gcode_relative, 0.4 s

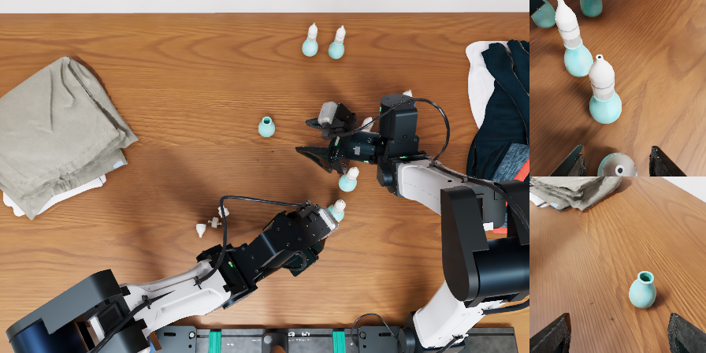R 384 -58 116, 33 87 -36, 93 -36 -2, 59. L 207 -74 94, 46 -67 -58, -83 -56 0, 39. Camera 24 30 908, 33 -1 -94, 0 -100 1

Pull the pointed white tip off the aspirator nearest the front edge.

T1 G91 G1 X0.0 Y0.0 Z0.0 A0.0 B0.0 C0.0 S59.7
T2 G91 G1 X0.8 Y-0.1 Z0.9 A0.0 B0.0 C0.0 S8.2
